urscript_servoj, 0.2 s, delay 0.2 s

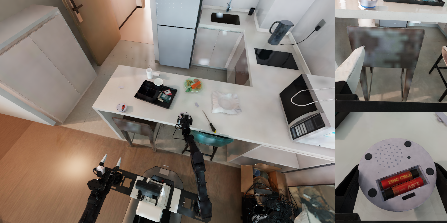R joints 27 144 -110 -10 -13 6, 594 -65 50, 91 22 -36, 23 -97 0, 89. L joints 2 1 1 1 2 -3, 119 345 59, 100 6 2, 6 -100 5, 101. Camera 26 -81 1023, 51 14 -85, 28 -96 0
servoj([0.4735, 2.5132, -1.9178, -0.1785, -0.2218, 0.1028]) # right
rq_move(31) # right
servoj([0.0356, 0.0157, 0.0236, 0.0121, 0.0390, -0.0483]) # left
rq_move(0) # left

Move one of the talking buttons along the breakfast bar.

servoj([0.5563, 2.5691, -2.0261, -0.1303, -0.2456, 0.1204]) # right
rq_move(136) # right
